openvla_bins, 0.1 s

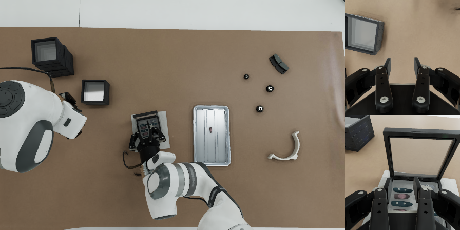R -113 41 859, -27 -76 59, 96 -28 7, 37. L -310 11 734, -3 12 99, 23 97 -11, 44. Camera 886, 3 -15 -99

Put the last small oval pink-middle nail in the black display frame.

128 128 126 128 128 128 107 128 128 128 128 128 128 128
